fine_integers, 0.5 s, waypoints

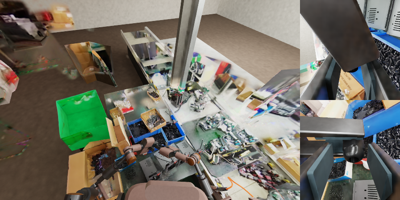R 475 23 252, 53 75 -39, 49 -65 -58, 35. L 495 37 252, 48 -66 -58, -34 46 -82, 20. Camera -60 61 1315, 70 3 -71, 5 -100 0
47540,2276,25156,-20854,-2835,-9546,3481,49462,3733,25189,-8010,24366,-12663,1960

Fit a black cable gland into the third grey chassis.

47726,2089,24912,-20888,-2865,-9537,1269,49466,3736,25190,-7993,24422,-12721,1244
